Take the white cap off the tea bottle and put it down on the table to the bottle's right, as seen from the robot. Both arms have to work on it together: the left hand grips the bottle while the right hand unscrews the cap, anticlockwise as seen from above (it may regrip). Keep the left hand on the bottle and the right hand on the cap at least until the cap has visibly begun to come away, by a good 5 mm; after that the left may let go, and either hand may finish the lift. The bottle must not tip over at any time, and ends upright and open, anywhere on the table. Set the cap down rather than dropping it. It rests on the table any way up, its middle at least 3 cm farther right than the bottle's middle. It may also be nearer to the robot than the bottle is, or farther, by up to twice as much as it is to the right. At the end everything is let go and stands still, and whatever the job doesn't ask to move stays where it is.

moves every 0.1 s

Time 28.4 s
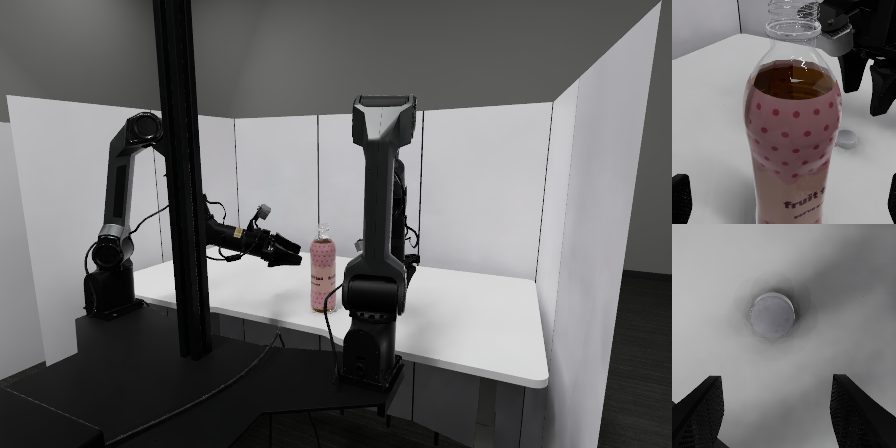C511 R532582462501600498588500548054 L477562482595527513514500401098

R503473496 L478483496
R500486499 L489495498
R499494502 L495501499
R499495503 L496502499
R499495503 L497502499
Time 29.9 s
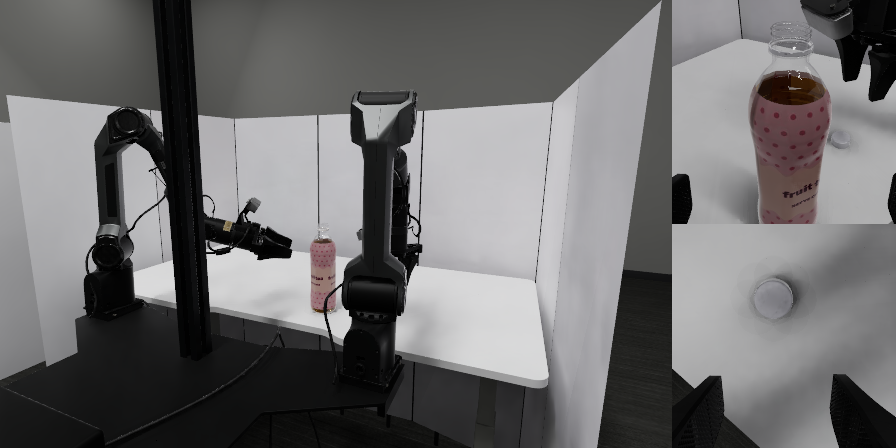C511 R532577462500600498587501549054 L473559481595527513513499401098

hold
hold
hold
hold
hold
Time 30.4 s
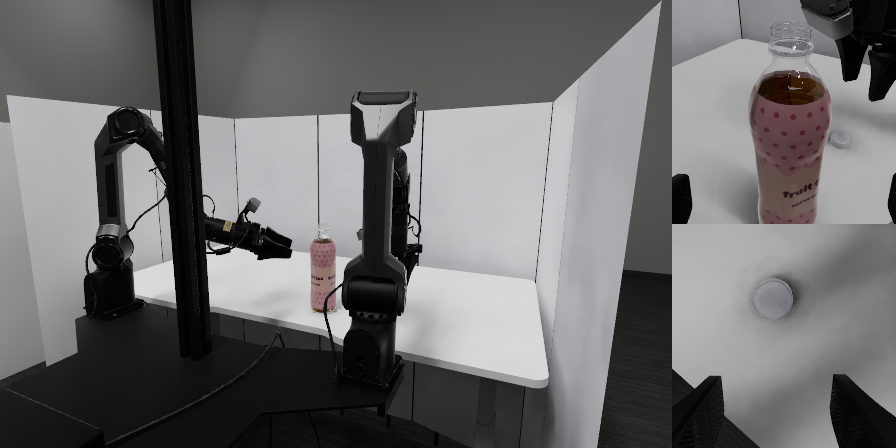C511 R532577462500600498587501549054 L473559481595527513513499401098

done
